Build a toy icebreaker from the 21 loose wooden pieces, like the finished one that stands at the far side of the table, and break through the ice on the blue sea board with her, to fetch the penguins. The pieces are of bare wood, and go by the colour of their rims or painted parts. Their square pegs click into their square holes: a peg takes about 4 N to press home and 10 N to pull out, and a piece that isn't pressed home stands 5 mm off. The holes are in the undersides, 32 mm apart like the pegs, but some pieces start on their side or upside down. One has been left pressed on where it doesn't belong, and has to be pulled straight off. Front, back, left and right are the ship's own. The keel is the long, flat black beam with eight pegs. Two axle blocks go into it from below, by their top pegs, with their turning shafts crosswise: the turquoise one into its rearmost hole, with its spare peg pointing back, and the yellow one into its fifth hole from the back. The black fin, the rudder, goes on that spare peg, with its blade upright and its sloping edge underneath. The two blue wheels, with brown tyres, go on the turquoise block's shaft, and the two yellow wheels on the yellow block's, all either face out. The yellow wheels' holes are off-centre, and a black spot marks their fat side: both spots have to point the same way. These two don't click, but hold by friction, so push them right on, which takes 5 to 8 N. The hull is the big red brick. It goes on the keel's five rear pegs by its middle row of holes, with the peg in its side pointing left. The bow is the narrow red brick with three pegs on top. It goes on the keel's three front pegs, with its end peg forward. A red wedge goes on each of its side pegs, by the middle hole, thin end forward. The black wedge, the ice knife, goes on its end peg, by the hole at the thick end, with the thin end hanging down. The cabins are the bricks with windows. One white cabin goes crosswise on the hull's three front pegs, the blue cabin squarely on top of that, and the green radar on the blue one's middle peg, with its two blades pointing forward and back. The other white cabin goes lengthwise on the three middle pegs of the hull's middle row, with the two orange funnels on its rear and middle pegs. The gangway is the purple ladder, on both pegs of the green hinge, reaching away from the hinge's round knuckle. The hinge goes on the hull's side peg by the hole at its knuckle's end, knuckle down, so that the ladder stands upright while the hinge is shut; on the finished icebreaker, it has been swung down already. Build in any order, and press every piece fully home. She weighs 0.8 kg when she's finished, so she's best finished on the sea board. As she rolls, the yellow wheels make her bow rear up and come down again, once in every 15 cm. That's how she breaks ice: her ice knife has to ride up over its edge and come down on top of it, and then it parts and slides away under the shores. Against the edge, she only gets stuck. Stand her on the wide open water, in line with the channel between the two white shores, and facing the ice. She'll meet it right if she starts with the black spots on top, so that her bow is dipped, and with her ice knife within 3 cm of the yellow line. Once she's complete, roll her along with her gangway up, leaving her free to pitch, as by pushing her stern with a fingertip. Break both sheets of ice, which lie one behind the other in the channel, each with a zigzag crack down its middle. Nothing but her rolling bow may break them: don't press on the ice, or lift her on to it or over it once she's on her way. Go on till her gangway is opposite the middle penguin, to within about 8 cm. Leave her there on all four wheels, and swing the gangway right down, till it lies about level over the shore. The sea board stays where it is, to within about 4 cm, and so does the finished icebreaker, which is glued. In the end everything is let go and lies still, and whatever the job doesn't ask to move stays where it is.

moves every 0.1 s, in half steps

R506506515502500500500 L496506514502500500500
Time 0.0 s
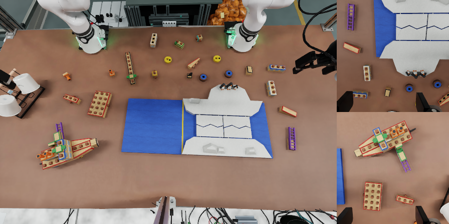C570 R359620315502600493400502506089e361567438 L614622329503599513400503505089e621567437

R512512528506500501500 L491512525504500501500
R528526562512498500500 L480528556508498501500
R544536597518498500500 L469538585512496502500
R559544633524496501500 L458546616516496502500
R568550658528498502500 L452550633516494502500
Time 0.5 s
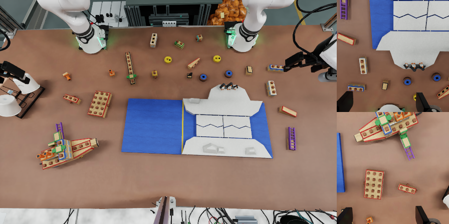C570 R363626323502600502400502504089e361566440 L611628336503598519400502504089e621567439

R567550664528498502500 L457542629514494502500
R563552662528498502500 L464536616512494502500
R552544638522500501500 L471528593508496503500
R545536617518502500500 L476522572506496503500
R537526586514502498500 L472526573506494503500
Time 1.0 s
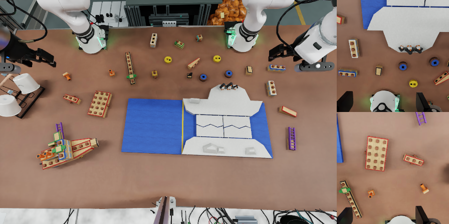C570 R374636349499598520400499500089e363565452 L605636354502596529400501503089e620565450

R534520565512502498500 L467532582508494503500
R535520567512502498500 L458542605510494501500
R540524576514502498500 L455550625512494502500
R551532606518502498500 L457548625512494502500
R557538631522502499500 L464542618510494501500
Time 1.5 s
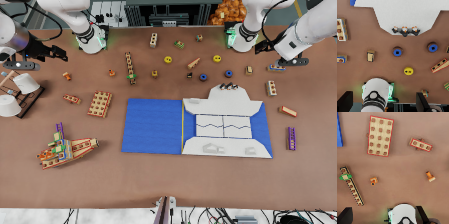C570 R381642361499595530400499498089e363565456 L599644371501592539400501501089e620564458

R555538634520502499500 L474530591506494501500
R549534630518502498500 L481520568
R535524603512502500500 L486510543
R526516580508502499500 L489504525
R517506553504504499500 L490500515
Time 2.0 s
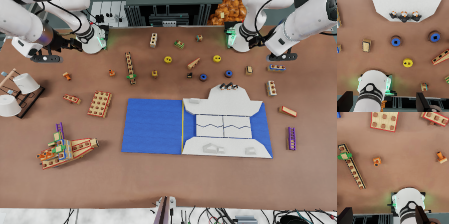C570 R387648377498592540400499497089e363565463 L597648380501591543400501500089e620564464

R512498534 L489498511
R509494523 L489498509
R508492517 L491496509
R508492517 L495496507
R508492517 L497498504
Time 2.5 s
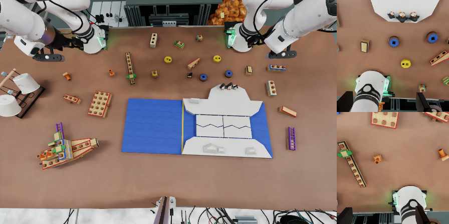C570 R388649380498591541400499497089e363565465 L596648381500591540400500498089e620565467

R506492515
R505494511
R501498506
hold
hold
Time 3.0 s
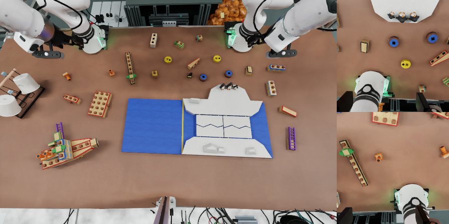C570 R389648382499592540400500499089e363565467 L596648382500592540400500498089e620565468

R501502496
R501502496
R501502496
R501502496
R501502496
R501502496
R501502496
R511514493502498500500
R521528493504496501500
R546558488510494501500
R565586484512492502500
R581608483516490504500 L500496498
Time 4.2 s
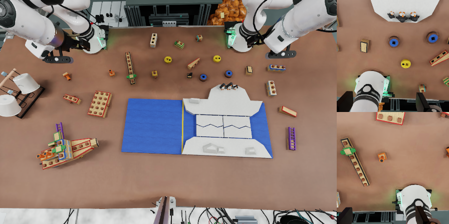C570 R393653382499590543400500497089e364565464 L596648382500591540400500498089e620565467

R589620484518488504500 L500496498
R591624486520488505500 L500496498
R591622486520488503500
R591618486520490503500
R591614484520490503500
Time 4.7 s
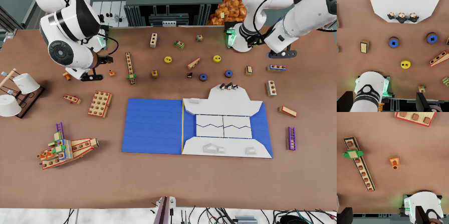C570 R410677382492584554401498489089e370567442 L596648381499592540400500498089e620565467

R591614484518490502500
R593616484518490500500
R589612486518490500500
R584610487518490500500
R570596489516490502500
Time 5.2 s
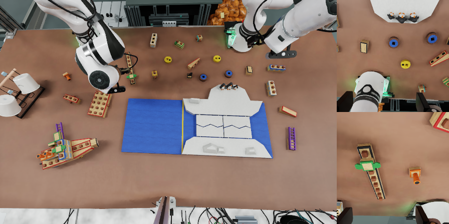C570 R424696383489578562401499483089e377575422 L596648381500592540400500498089e620565467

R558584490514492502500
R554580489512492502500
R554578485510490501500
R547568484508490503500
R539558483506492503500
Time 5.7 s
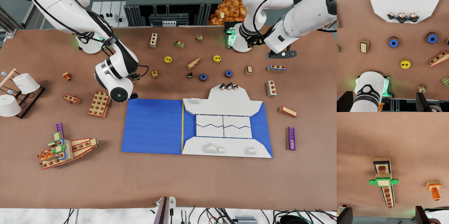C570 R435711384487571569402502480089e384587407 L596648381500592540400500498089e620565467

R522538483502492502500
R509522481499494504500
R498508482497494504500
R494502485496494503500
R492500487496494503500
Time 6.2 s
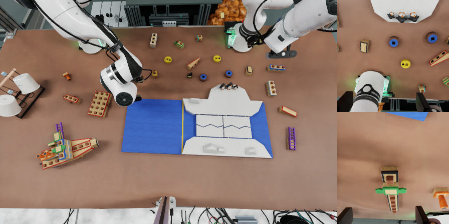C570 R438715383487570570402502480089e386591404 L596648381500592540400500498089e620565467

R491502489497494506500
R493502493497494504500
R497500496
R498502500
hold
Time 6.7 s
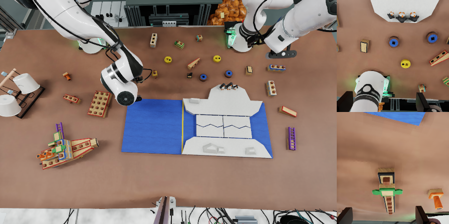C570 R437715382484571568403500477089e386591404 L596648381500592540400500498089e620565467

hold
hold
hold
hold
hold
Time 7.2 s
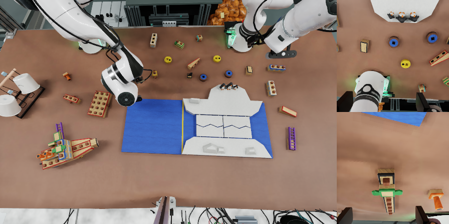C570 R437715382484571569403500477089e387591403 L596648381500592540400500498089e620565467

hold
R496510512
R493522523
R489540539
R487550549
R490552547
R490546543
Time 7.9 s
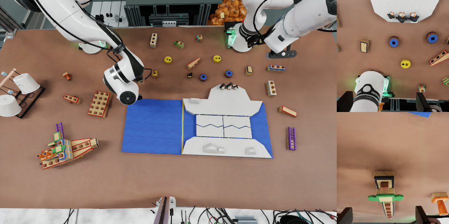C570 R436721388482570570403499476089e387592403 L596648381500592540400500498089e620565467

R493538537
R494532531
R495526526
R497520520
R498518518
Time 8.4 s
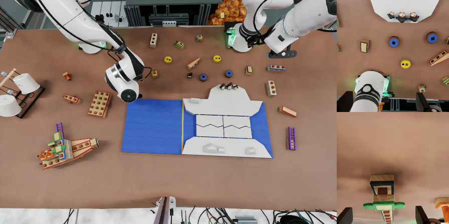C570 R435726392482570569403499476089e388592403 L596648381500592540400500498089e620565467

R498518518
R497520520
R497522522
R500518518
R500514514
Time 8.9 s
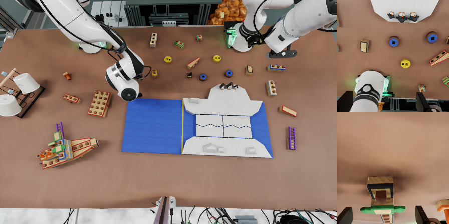C570 R434728394482570569403499476089e388592403 L596648381500592540400500498089e620565467

R503510510
R503508508
R503508508
R501506508
R501500508
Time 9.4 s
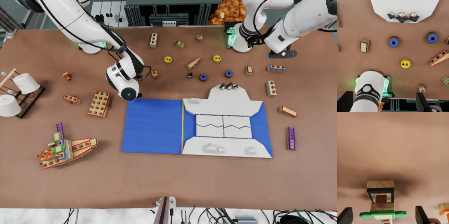C570 R434729394482571568403499476089e388592403 L596648381500592540400500498089e620565467

R501496506
R502492502
R500490500
R498492498
R498494500
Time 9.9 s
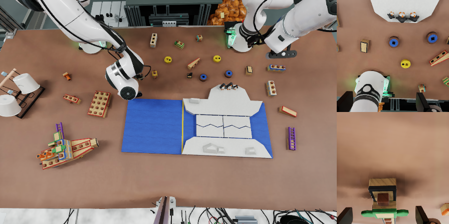C570 R434729395484571568403500477089e388592404 L596648381500592540400500498089e620565467

hold
hold
hold
hold
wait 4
R500502498502500500460
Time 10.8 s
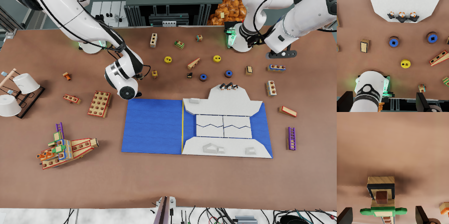C570 R434729395484571569403500477089e387591404 L596648381500592540400500498089e620565467

R500502498502500500460
R502502498502500500460
R502502498502500500460
R500502500502500500460
R500502500500500500460
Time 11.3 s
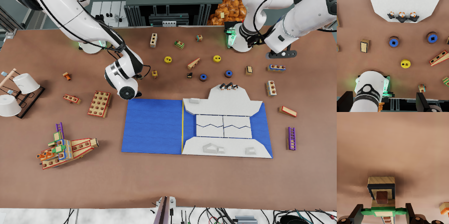C570 R434729395484571569403500477063e387591404 L596648381500592540400500498089e620565467

R500502500500500500460
hold
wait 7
R502486500 L484498496496502503460
R502470498 L469498494491504507460
R513440496504492488490 L427494486478510513460
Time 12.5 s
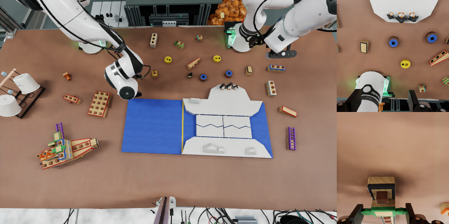C570 R434728395484571569403501477063e387591404 L596648381499592540400500499070e620565467

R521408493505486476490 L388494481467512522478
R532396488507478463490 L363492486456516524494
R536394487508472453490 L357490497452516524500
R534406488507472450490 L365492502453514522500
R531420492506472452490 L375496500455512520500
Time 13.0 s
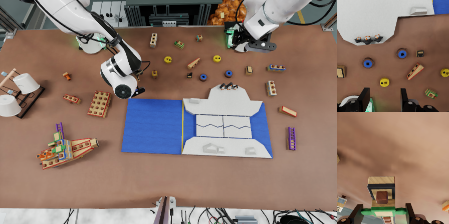C570 R441715392493570571411527464061e384587407 L570645376489598518402487512047e620566473

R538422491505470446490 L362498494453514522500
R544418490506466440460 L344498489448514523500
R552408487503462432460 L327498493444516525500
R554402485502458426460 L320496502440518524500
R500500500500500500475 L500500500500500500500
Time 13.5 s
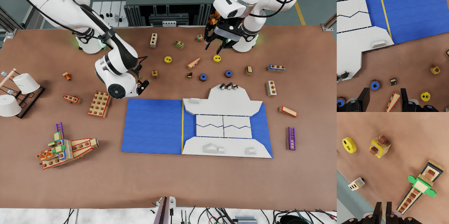C570 R450703389507568573438560450005e380584408 L540644373477597491406481530047e621567479

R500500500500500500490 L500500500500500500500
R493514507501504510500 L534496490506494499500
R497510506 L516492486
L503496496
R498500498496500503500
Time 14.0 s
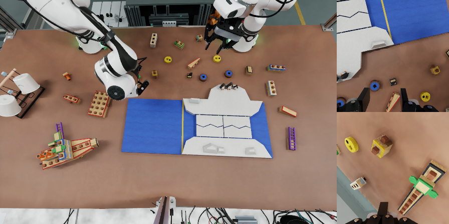C570 R450705390507567574437561452000e379585407 L542643372477597492406480528047e621567479

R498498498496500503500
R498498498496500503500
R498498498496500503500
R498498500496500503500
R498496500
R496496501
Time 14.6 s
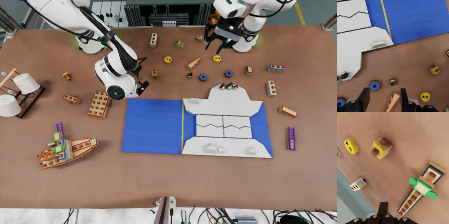C570 R450705389507567574437560451000e379585407 L542643372477597492406480528047e621567479

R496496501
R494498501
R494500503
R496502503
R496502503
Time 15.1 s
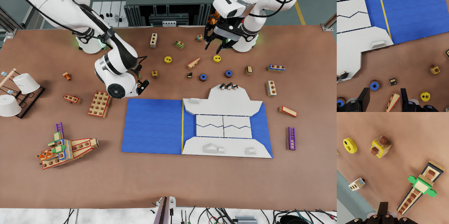C570 R450704390506568573436559450000e379584408 L542643372477597492406480529047e620567479

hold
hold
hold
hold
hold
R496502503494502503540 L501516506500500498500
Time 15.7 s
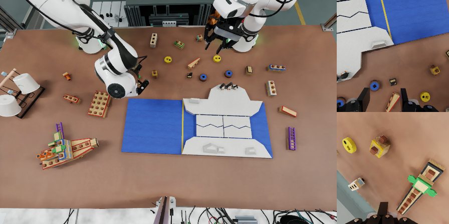C570 R450704390506569573436558450000e379584409 L542643372477597492406481528047e620567479

R490506511487504506540 L500530512503500496500
R480512528472512514540 L501566526503500490500
R468516544459518521540 L501596536506500489500
R460516555450522524532 L500620542506500487500
R451512562446522525520 L497632540504500486500
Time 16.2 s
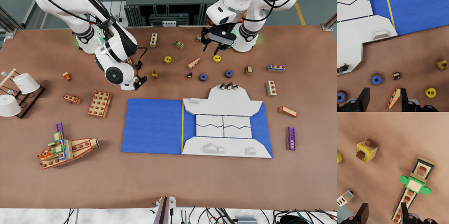C570 R447709394505582558426542447053e379577421 L542655378484599495405486527047e619567479

R447510566442526525508 L495636538502500486500
R445512565439530522500 L495636538502502486500
R448512560443530517500 L495636540504502486500
R453508552450528514500 L494634542504502486500
R464504540460524509500 L493628539504500486500
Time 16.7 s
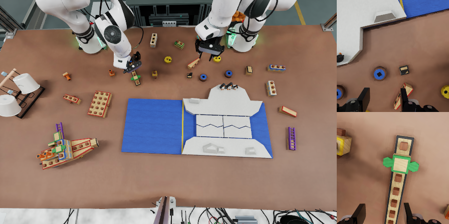C570 R439713404499597525414512450057e376567447 L542677387495600498404496527047e616566474

R476500529469522504500 L491622537504500488500
R480502528469522502500 L492598527503500492500
R479506534466524501500 L493578519
R481504534469520502500 L497550508
R484500532474516501500 L500532500
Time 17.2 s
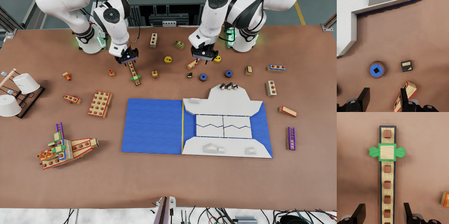C570 R434715409498600505408500460057e373566462 L541691392500600501404500527047e612565467

R489494519484510500500 L501520496
R497490508492508499500 L501516496
R506490503498506498500 L500516498
R512492504 L500516498
R513494506 L502516500
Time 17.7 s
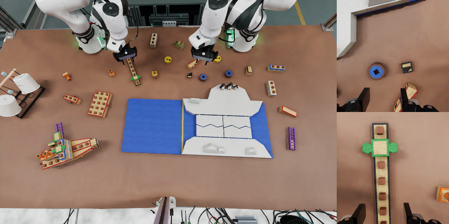C570 R431715411497600499407497463057e372566468 L541692392500600500404500527047e612565466

R513494506 L502512500
R513494506 L500508502
R511494506
R510494503
R506496501
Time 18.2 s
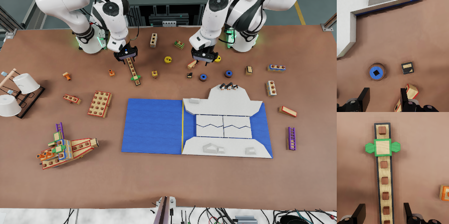C570 R433715411498600499407498464057e372566468 L541694392499600500404500527047e612565466

R502496500
hold
hold
hold
hold
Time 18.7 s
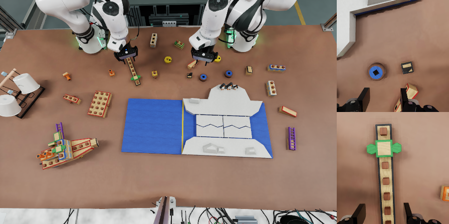C570 R433714411499600499407499464057e371566468 L541694392499600500404500527047e612565466

hold
hold
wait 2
R500516500
R500534500498496498500
R500556500
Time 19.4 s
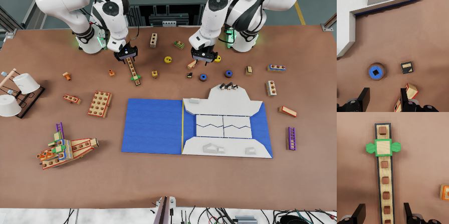C570 R433714411499600500407498464057e371566468 L541694392499600500404500527047e612565466

R500574500
R500578502
R503576504
R509568505
R513558508
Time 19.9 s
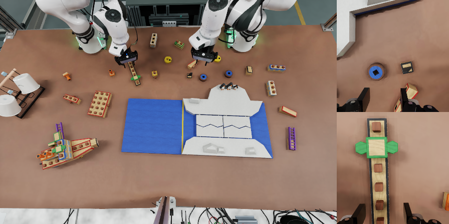C570 R431724410497600497407496463057e376566455 L541694392499600500404500527047e612565466

R517550510505500495500
R519538511505500495500
R521532511505500495500
R521530509503500492500
R521532507503500492500
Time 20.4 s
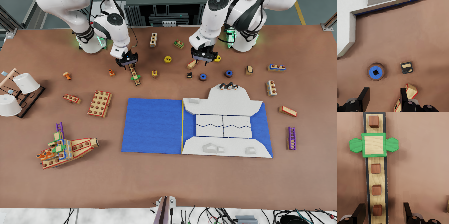C570 R431729410496600497408496462057e378567446 L541693392499600500404499527047e612565466

R519534509503500492500
R520530513505502493500
R522526517507502493500
R500500500500500500500
hold
